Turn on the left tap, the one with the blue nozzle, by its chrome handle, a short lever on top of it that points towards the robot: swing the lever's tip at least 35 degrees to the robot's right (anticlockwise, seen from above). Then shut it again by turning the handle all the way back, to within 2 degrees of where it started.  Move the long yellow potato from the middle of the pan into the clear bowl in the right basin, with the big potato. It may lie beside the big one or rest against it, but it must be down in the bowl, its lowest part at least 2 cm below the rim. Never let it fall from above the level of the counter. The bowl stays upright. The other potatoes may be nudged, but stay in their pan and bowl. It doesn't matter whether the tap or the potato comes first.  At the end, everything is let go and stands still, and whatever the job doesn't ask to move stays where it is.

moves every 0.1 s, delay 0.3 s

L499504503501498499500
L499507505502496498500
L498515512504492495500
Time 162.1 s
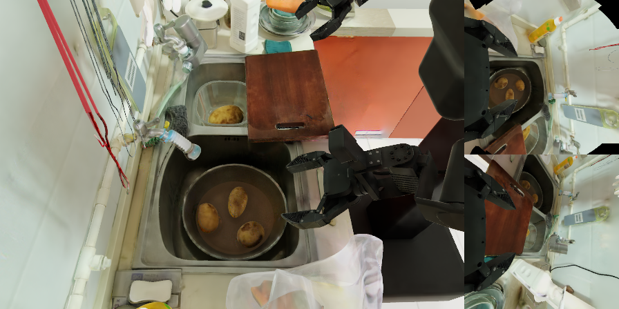C556 R546645462422558477473501596108e678601455 L519647326421560514518501598108e637633300

L496520516506489493500e482515540
L494523523509487491493e480513548
L494527521508485490493
L493527525509485491492
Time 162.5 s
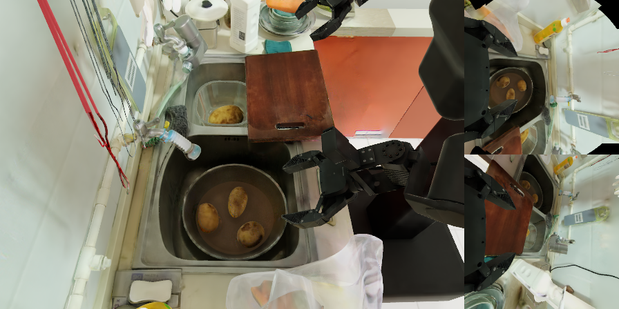C556 R546645462422558477473501596108e678601455 L519651329424564508509497600108e635636308

L494528526509486491494
L496530524508486490495e490502500
L495529524509486490500e488502500
L496530525508486490495
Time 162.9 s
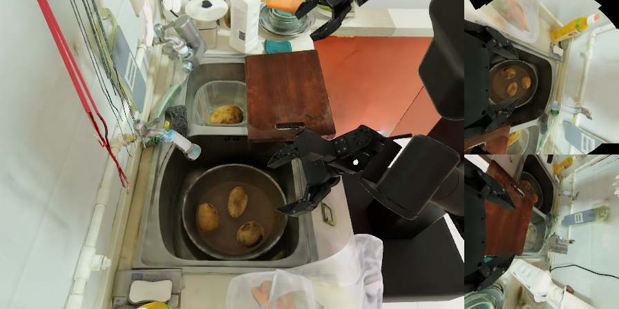C556 R546645462422558477473501596108e678601455 L517662336432573500486486598101e629639322

L495529524508485490500
L495528525509486490494e482502502
L495528523508486490495e480502498
L495528520507486490495
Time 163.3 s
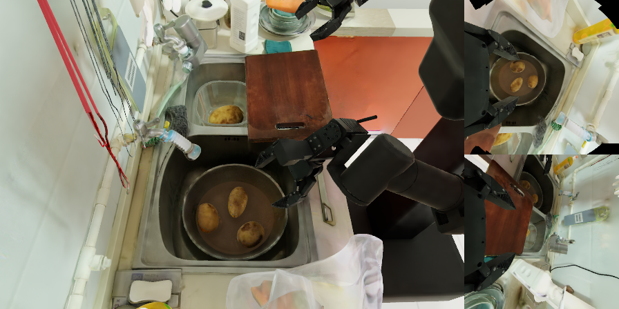C556 R546645462422558477473501596108e678601455 L515674345443582495462479590097e624640324

L494527520507486490500
L492527516508485490500e475501500
L491527513508485490500e473500497
L491527510507485490495
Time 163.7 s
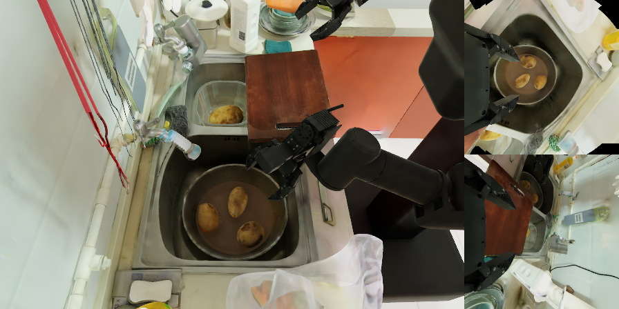C556 R546645462422558477473501596108e678601455 L513685353457590494440476577091e617641325

L491526510507485491495
L491526511507485491494e471497500
L491526510507485490500e469496498
L490524508506486491500
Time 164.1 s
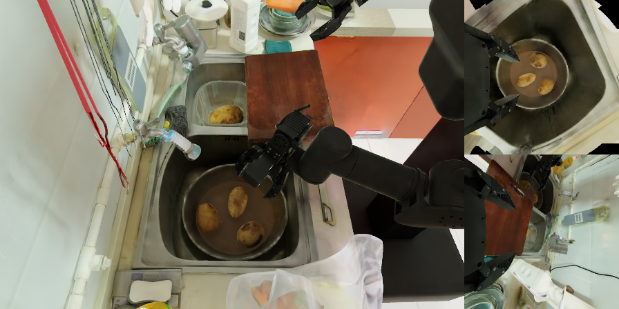C556 R546645462422558477473501596108e678601455 L510696358471596497422478558088e607640326

L491520507505488493500
L493515507505491494500
L494512505504493495500e481495497
L494510503503494496500
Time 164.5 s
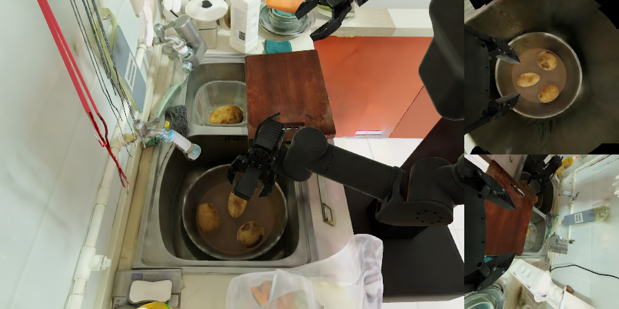C556 R546645462422558477473501596108e678601455 L508707361484599502409485538084e597639327

L496509501501495497500
L497507503502495497500
L497506503502496498500e487496494
L497503502e488496490
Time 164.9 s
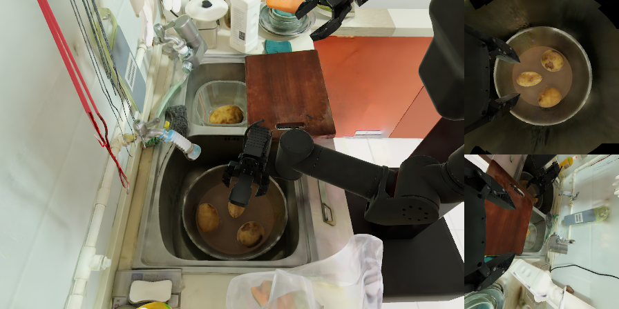C556 R546645462422558477473501596108e678601455 L506712363491599507405489528084e590637327

L497504499500498499500
L497505501501497498500
L498505502501497498500
L498502501e491497494
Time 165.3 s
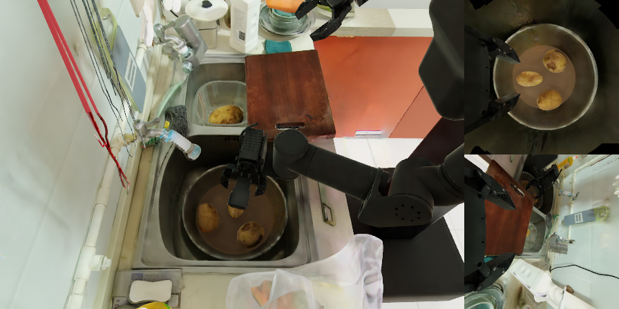C556 R546645462422558477473501596108e678601455 L505714364493599509403491523084e586636326

Le493497492
L498499497
hold
hold
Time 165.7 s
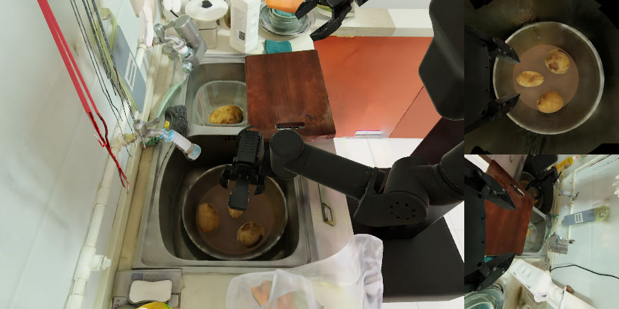C556 R546645462422558477473501596108e678601455 L505716365495599510402493519084e584635326

hold
hold
R499500499 L500506502500500500493
R497500497500499499500 L500512502500500500493
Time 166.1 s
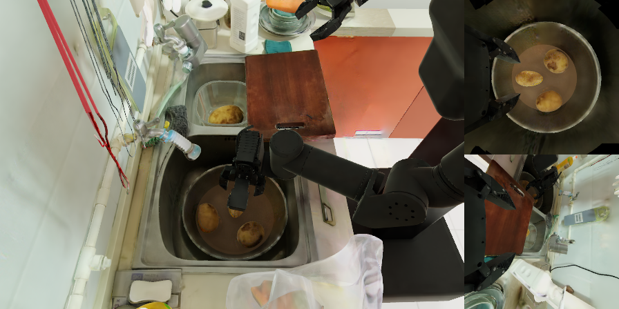C556 R546645462422558477473501596108e678601456 L504716365495599509402493520084e583635325

R494499494500498499500e495494524 L502521504500501499490
R490496493501497499500e493492531 L501526506500501499493e487494501
R491499492501496497500 L501526505500501499494e485493500
R488498490501496497500 L499523499
R482494487501495498500e474511532 L500521499
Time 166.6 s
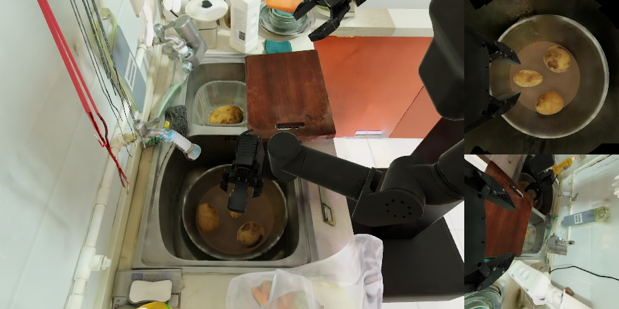C556 R544644460423559476472502596108e676601460 L504722367495599511402493520076e582634326

R480493486501494498500e468512535 L501519503
R480494487502494498500 L500513502
R480494487501495498500 L500508501e490494499
R479494485501494498500 L500504500500500500494e491495494
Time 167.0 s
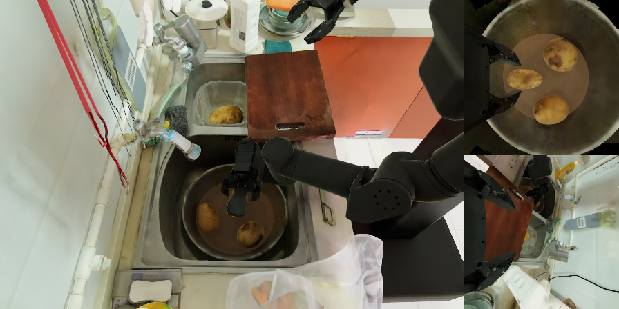C556 R540644455428563472466504594108e668603472 L504731367495599510402493520072e577632328

R479494486501494498500e455510527 L498501496498501501494
R479493486501494498500e455505527 L499501497499500501460
R480495488501495497500 L500500500500500500460
R479494487501495498495 L501501499500500499460
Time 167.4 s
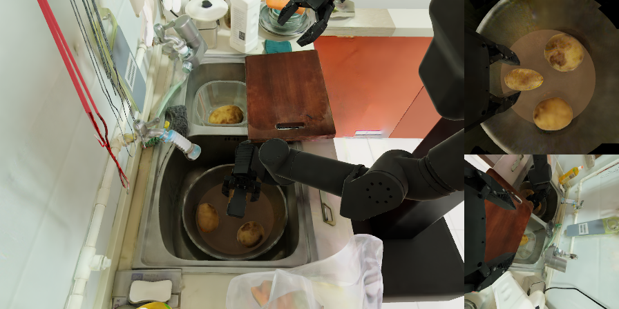C556 R533643450433567467459504591108e652610482 L504734368495599510402493520070e574630328

R478493486500494498495e456490525 L501501499500500500460
R479494485500494497495e459479529 L501495498499500500460e496498489
R481497489502495497500 L502490498e497499485
R481497486501495497500 L498477497499502502490
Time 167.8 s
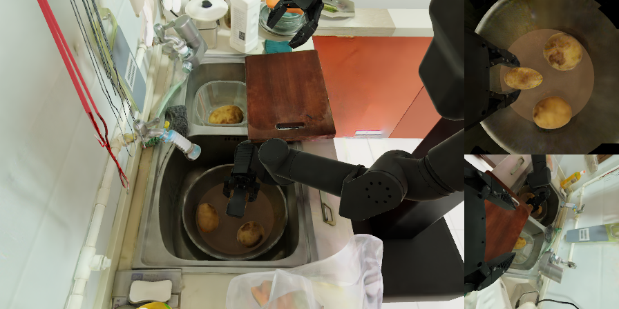C556 R526642444439570463453506588106e635611491 L504734368495599510402493521060e574630327

R482496485501495497500e461471520 L498468500500502502490
R482496485501495496500e461463521 L500468501499506505490
R485499487502495495500 L501471503499510508490
R486499485502495495500 L503474505498513511490
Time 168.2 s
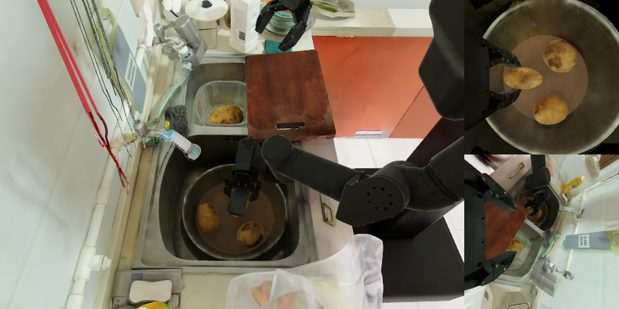C556 R519640438445573459447508584102e619604500 L505728367495599509402493521060e575630321

R486498483502495495500 L503476505497515512490
R486498482501495494494 L504477506497516512490e505497474
R487497480501495494494 L503476505496516512490e503495475
R487496478501495494493e457500486 L501475505496516513490
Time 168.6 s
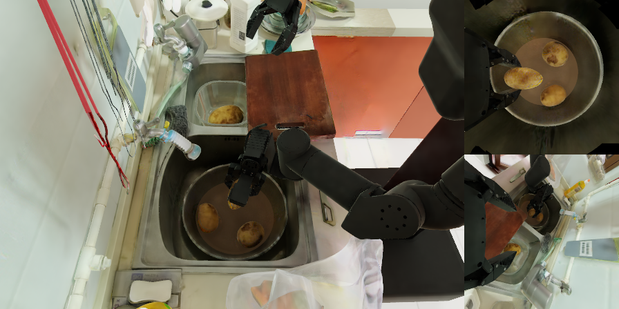C556 R514640431454577456442511580102e604593504 L504716367484598507408482535060e578631312

R488496477501495494500e459495485 L500474507497516513490
R487497479501496494500 L501475506497516513490
R488498478501496493500 L502475506497516513490
R489498477501496493500 L501475506497516513490
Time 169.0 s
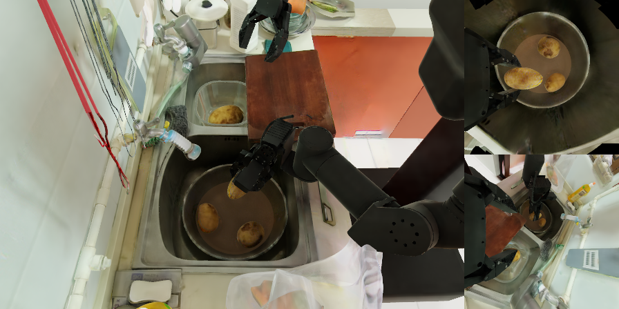C556 R510641423466582455438516577096e587593500 L505707369468595507422470555060e581630302

R489498477501495494500e466485483 L500475506496516512490
R490499478501495494495e469481484 L499476507496516512490
R489499481502496494495 L497476509497516513490
R490499478501496493494 L497478509497515513490e502494487
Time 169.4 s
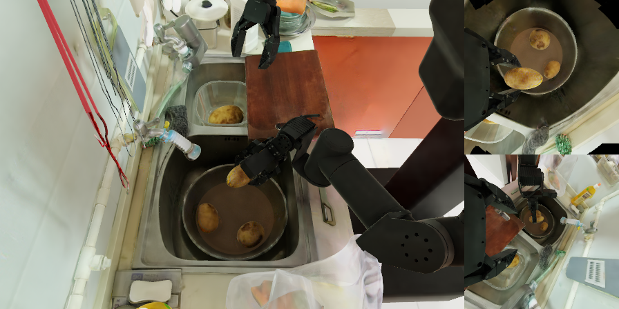C556 R507641414477586454435522573095e572592492 L506698370454588511443461572060e582627294

R490499478501495493500 L496478510496515513490e502494489
R491499478501495492500e472480475 L497479511496515512490
R490499478501496493500e474477475 L497479510497516512490
R488498481502496494500 L495477510497516513490
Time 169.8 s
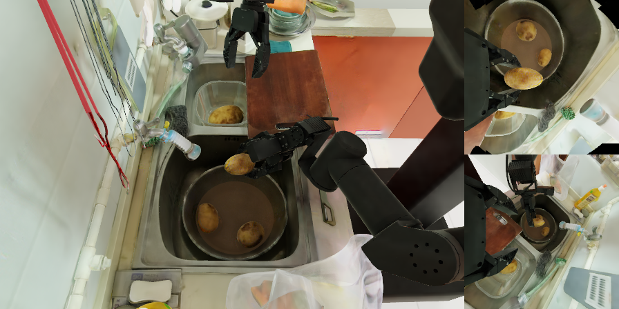C556 R503641406489588454433527569090e561587483 L505689373442579518468457584060e582624288

R491499479501496493500 L495478508496515513490
R492499480501496494495 L496478510496515513490
R493499485502497495495e485478478 L496481508497513511490
R494499490502498497500 L497486506498509508490
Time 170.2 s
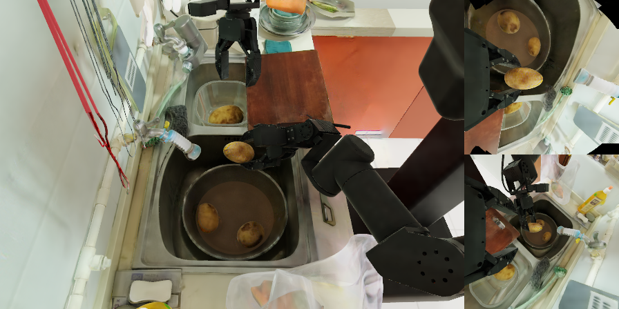C556 R500641398501589455432534565089e551581473 L504681377434569528495458591060e581620283

R494499495501499499500 L497488505498507506490
R497500495500499498500 L498489505498507506490
R498500496e496484494 L497489504499506506490
R499500496501499499500e497481496 L498492503499505504490
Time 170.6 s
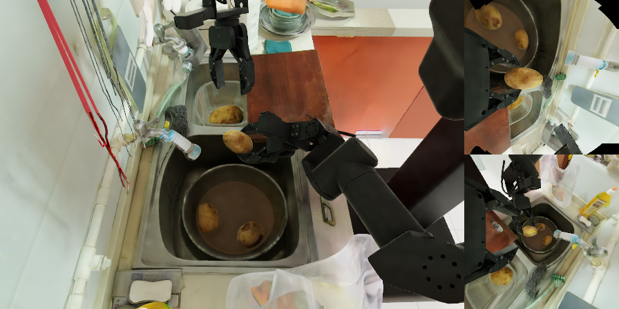C556 R498641392509589456432538563084e545574464 L503675380430561537515463591060e580617279

R496500501 L499493504499505503490
R497500501 L498493503500503503490
R499499498500499499500 L498493502500503503490e502500499
R498499497e498485495 L498493503499504503490
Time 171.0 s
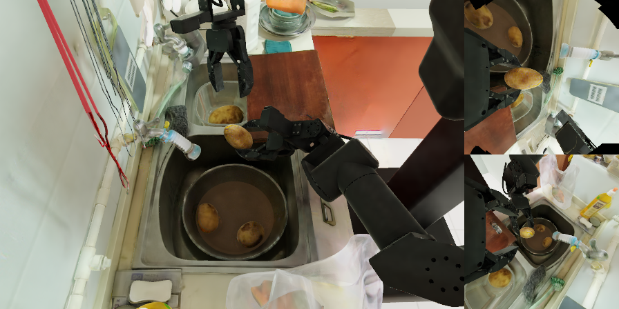C556 R497641390511589456432539562084e544570462 L503672382429558541525466591060e579615278

R498499497e498482495 L498493502499503503490
R497500502 L497494502
R499500502 L498496501
L498497501
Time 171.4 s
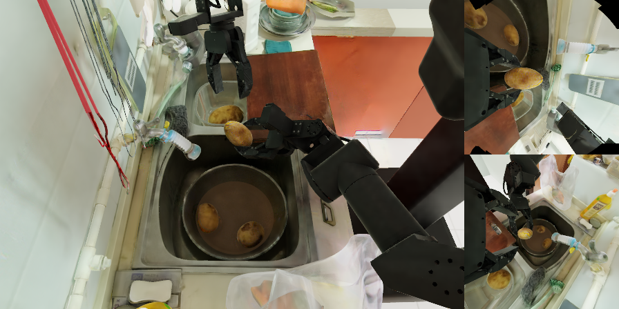C556 R497641388513589456432541561084e543567461 L503670382430556544530468590060e579614277

L498497501
L499497501
L499498501
hold
hold
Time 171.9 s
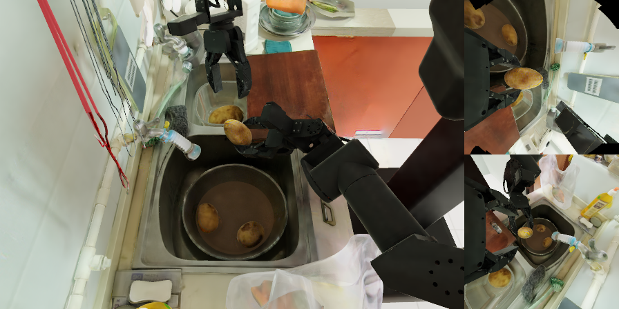C556 R497641389513589457432540562084e543565461 L502669383429555544531468589060e579614277

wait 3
R501507497500500499500
R503514493500501499500
R507526488501502498495
R509532486501502498495e498511493
R508524489e499505495
R506521495501501499500
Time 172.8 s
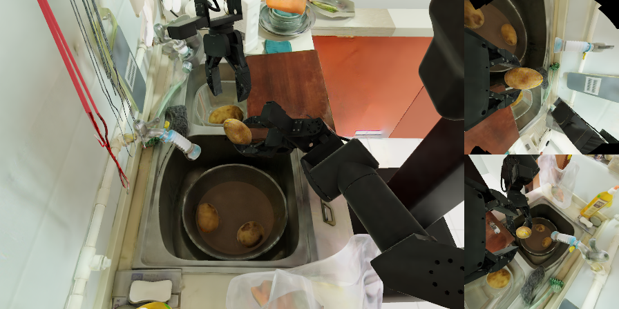C556 R496644387512589457433540563084e543566460 L502669383429555544531468589060e579614277

R504517492
R507519491
R506516493500500498494
R504513495500500499494
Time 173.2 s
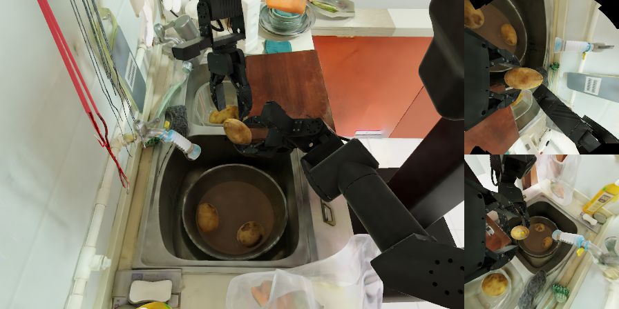C556 R498653383512589457435540565079e542569458 L502669383429555544531468589060e579614277

R503511496
R503510497e499499496
R504508496e499498496
R503506498
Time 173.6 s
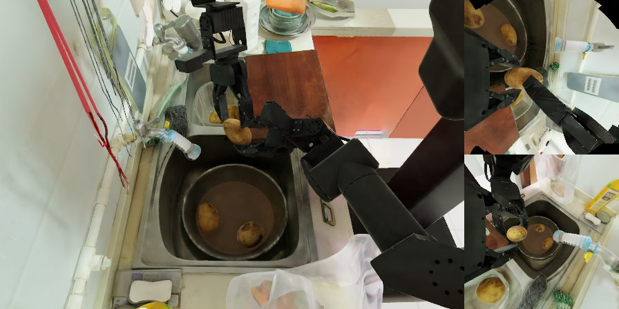C556 R499658381512589456436541565075e542572456 L502669383429555544531468589060e579614277

R502504497
R502505497
R503506497
R503505498
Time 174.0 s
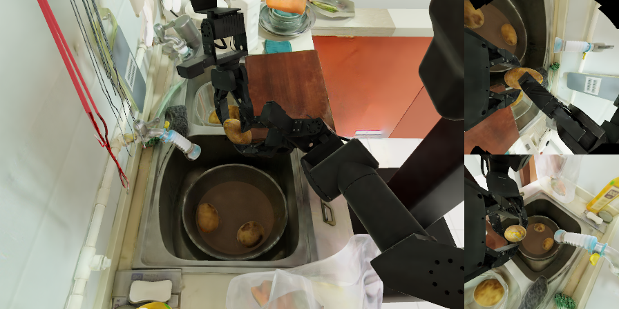C556 R500661380512589456436541565074e542572456 L502669383429555544531468589060e579614277

R502504499
R501502499500500499460
R501502500500500499460
R502502500500500500460
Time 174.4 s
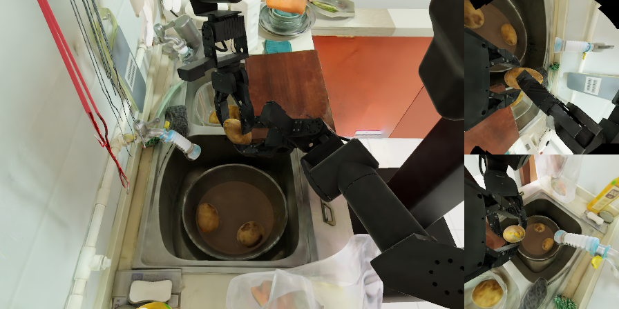C556 R500662379512589456435541565074e542573455 L502669383429555544531468589060e579614277

R503501499500499499460
R503501499500499499460
R502501500500500499460
R502501500500500500460
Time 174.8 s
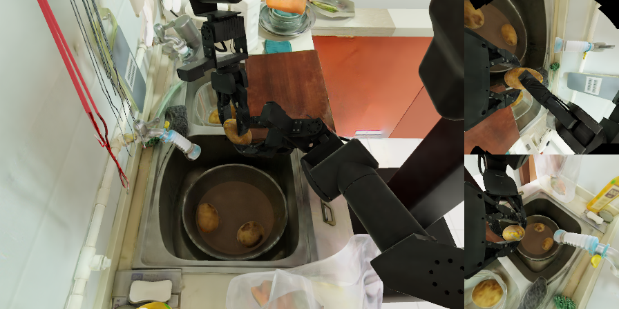C556 R500662379512589456435540565048e542573455 L502669383429555544532468589060e579614277

R502501500
R502501499
R502501500
hold
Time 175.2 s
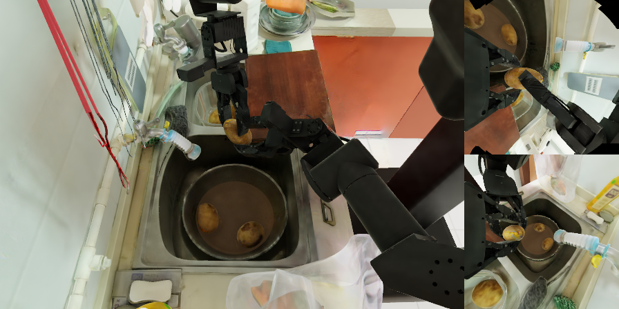C556 R500662379512589457436540565048e542573455 L502669383429555544532468589060e579614277

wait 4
L499499500500500500527
L499499500500500500527
L500500500500500500524
R496498500 L504505500499501499511
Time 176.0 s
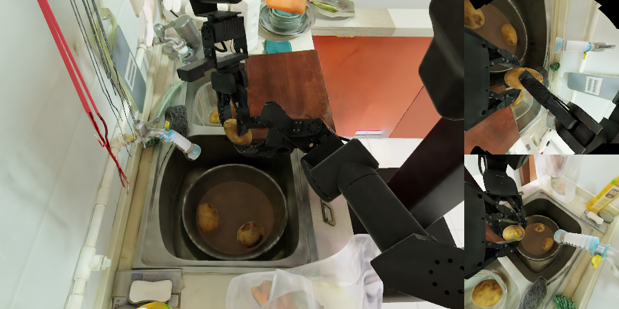C556 R500662379512589456435540565048e542573455 L502669383429555544532468589060e579614277

R496497500 L504505500
R496498499 L503505499
R497498499 L502503499
R498498499 L501502499
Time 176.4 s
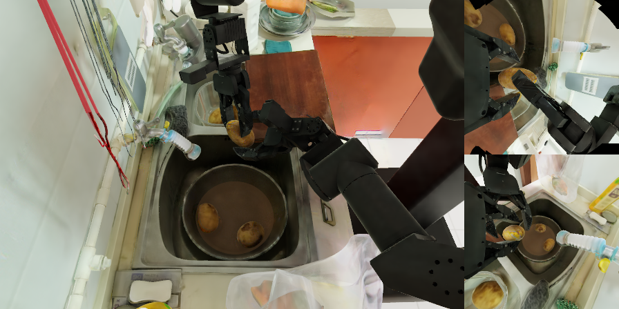C556 R501663379514589457436541564048e542574455 L501668383429554545532468589085e579614277

L505499497
L508495495
R500500505501498501490 L516488489
R499500511502496502490 L521483485
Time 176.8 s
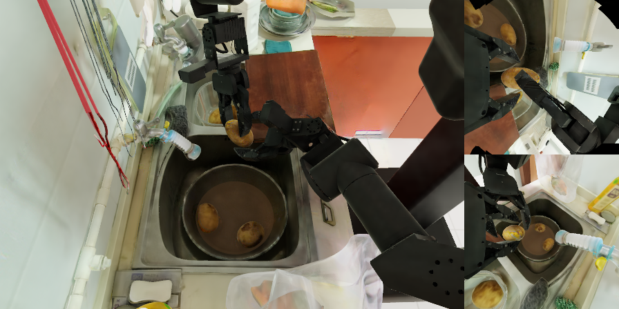C556 R501663379513589457436541565048e542573455 L502668383429555545532468589085e579613276

R500500520503494505490 L521482479
R500500527504492507490 L519482476
R501499523503493505490 L514486479
R501499526503492506490 L510487477
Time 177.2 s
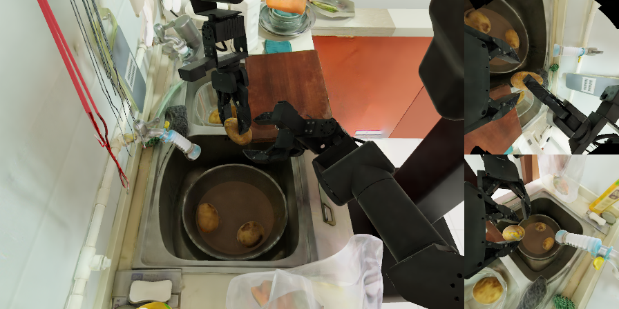C556 R500662381512590458432538563048e542572456 L509664378429555545532468589085e583610271

R500499533504490508490 L509486471
R500500533504491507490 L506488471
R500499531504491507490 L505489475
R500500534504489508490 L504489476
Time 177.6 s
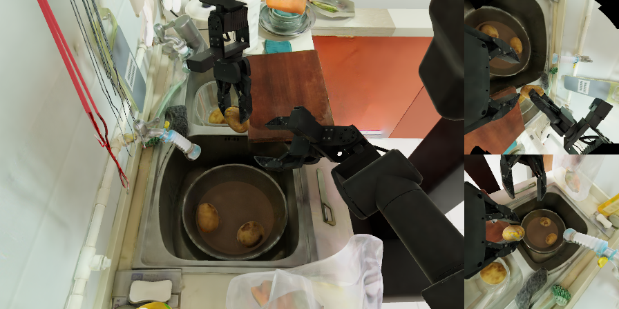C556 R500662392508593464422528556048e545570464 L514659368430555545532468589085e589602262

R501501532504491507490e514498524 L502491478e517482488
R501503532504492507490e514501523 L502494486e512489493
R501505533504490507490 L502496491
R501508535504491506490 L501496492
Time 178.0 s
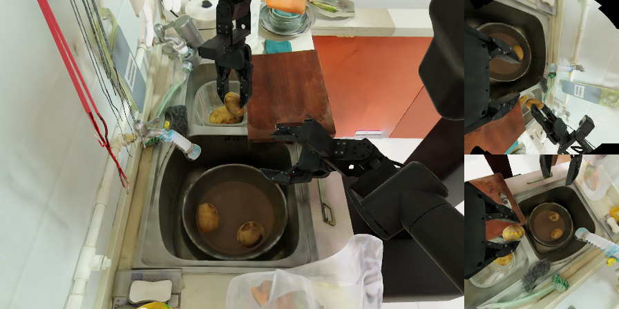C556 R499662405501595470412515545048e549566474 L517655358429555545532468589085e595592255

R500509535504492506490 L500496495
R498510536504492506490 L499497498
R499511538504491506490 L499498501
R500508525502495504490e514505515 L499498500
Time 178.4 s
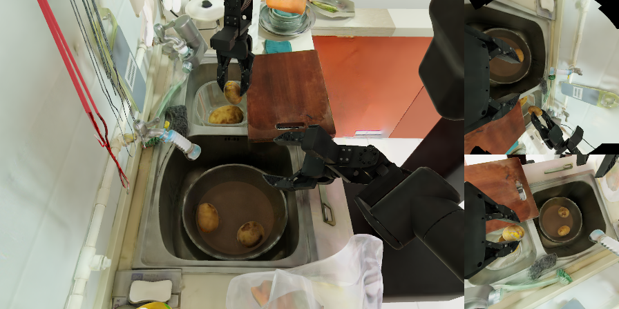C556 R498663418495597475406504534048e555566482 L518654354430555545532469589085e599589253

R501508525502495504490e515507515 L499498500
R499511528503493505490 L499498500
R500514537504493505490
R503511525502495503490
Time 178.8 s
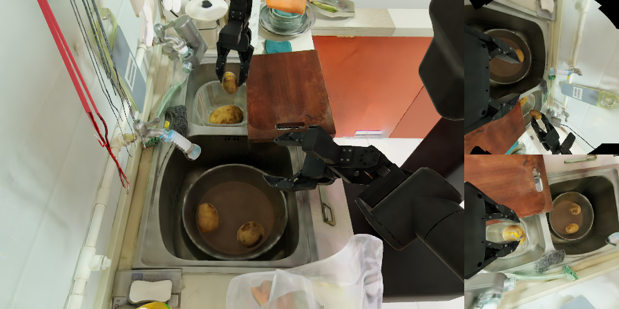C556 R496666430489597478403494524048e561566490 L518654353430555545532468589085e599588253

R501511525502495503490
R497513529503493505490
R497516536504494505490
R498523532503495504490
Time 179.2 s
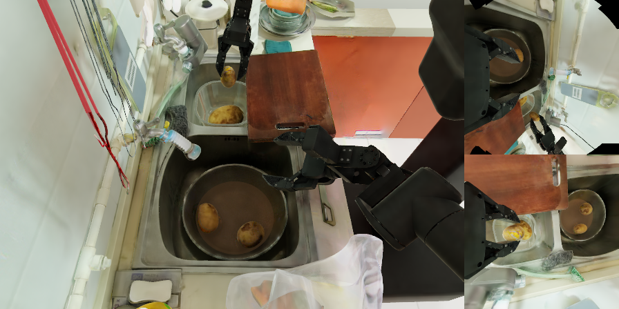C556 R495670441484597480402487514048e568567495 L518653353429555545532468589085e599588253

R498530527502496503490e507516504
R500528521502498501490e504516502
R499530514
R495534508
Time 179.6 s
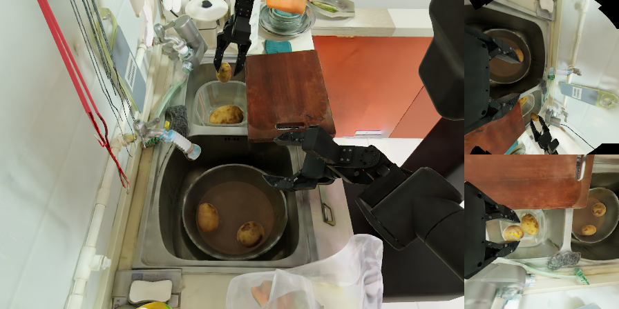C556 R492676452478596482402478504048e571569498 L517653353429555545532468589085e599588253

R496533507
R498534507
R497535507
R498534507
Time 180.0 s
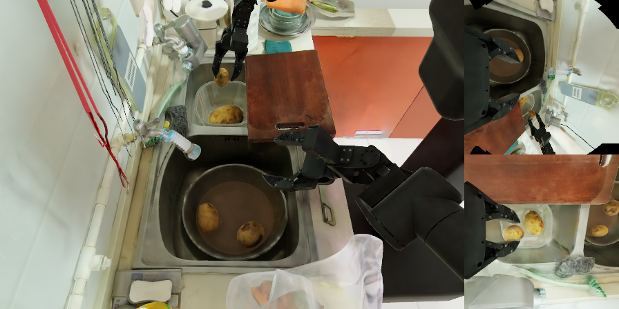C556 R490687457477596483403477503048e570575496 L517653353429555545532468589085e599588253

R501522505
R500517504e500514495
R499517503e500514495
R500518502
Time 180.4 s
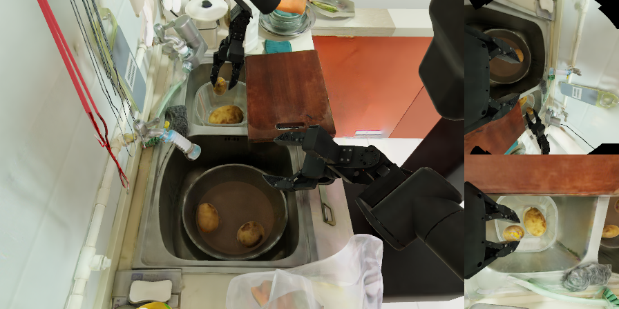C556 R488699459478596483403478503048e566581492 L517653353429555545532468589085e599588253

R501515502
R499512502
R500509502
R501508502
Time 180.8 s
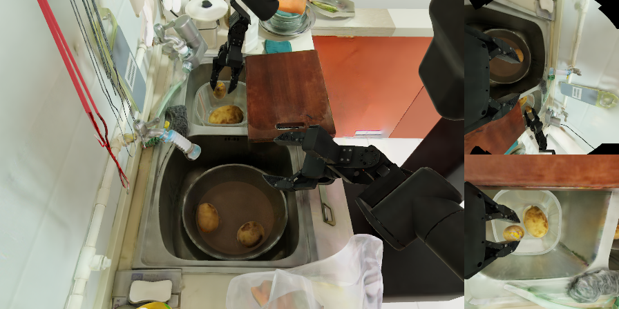C556 R487704460478596483403478503048e566585489 L517653353429555545532468589085e599588253

R500507501
R500508501
R500508501
R501507502
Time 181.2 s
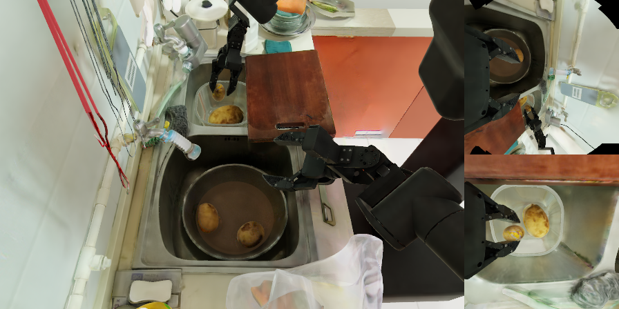C556 R486707461478596483403478503048e565587488 L517653353429555545532468589085e599588253

R502505501
R501503501
R501502500
R501502500
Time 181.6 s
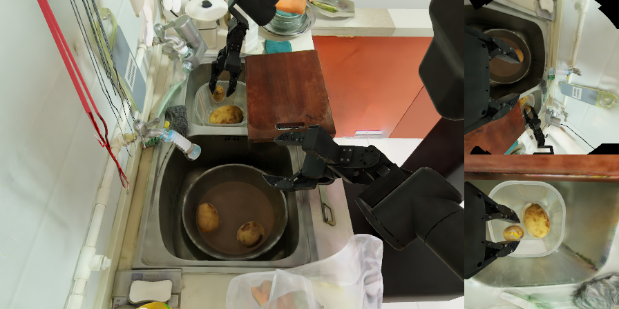C556 R486709461478596483403478503048e564589487 L517653353429555545532468589085e599588253

R502502500
R502502500
hold
hold
hold
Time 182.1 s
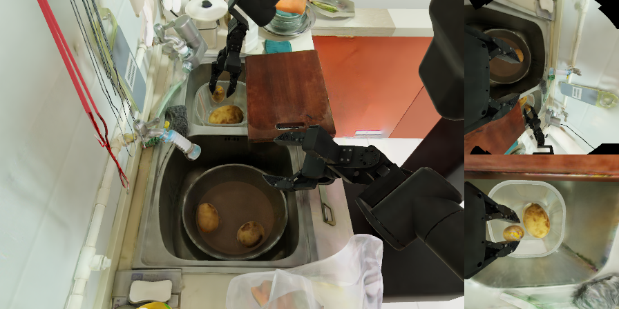C556 R486709461478596483403478503048e564589486 L517653353429555545532468589085e599588253

hold
R500502500
R500504501
R500506501
R500506501501500500490
R500505500
R499505501501500499490
R500506502
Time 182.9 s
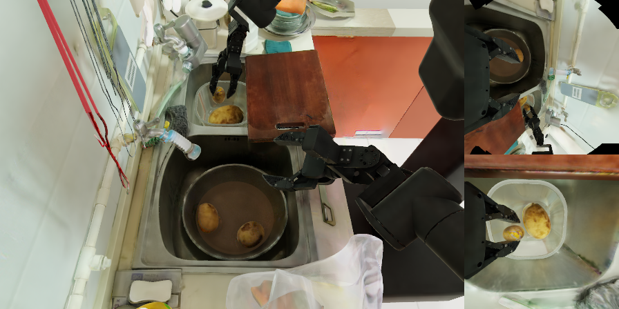C556 R486711461478596484402478503048e564590486 L517653353429555545532468589085e599588253

R500506501
R501505501501501499490
R500505501
R500505500
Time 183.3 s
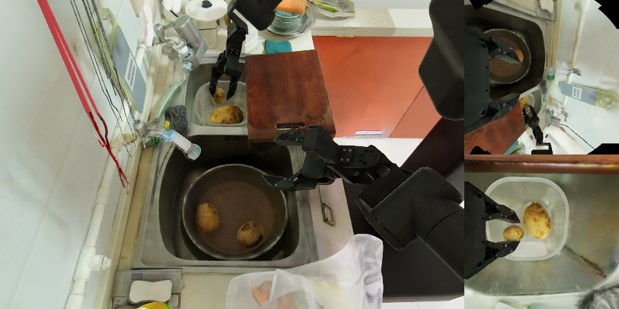C556 R486713461478596485402479503048e563591484 L517653353429555545532468589085e599588253

R500506500
R499506501
R499504500
R499504501
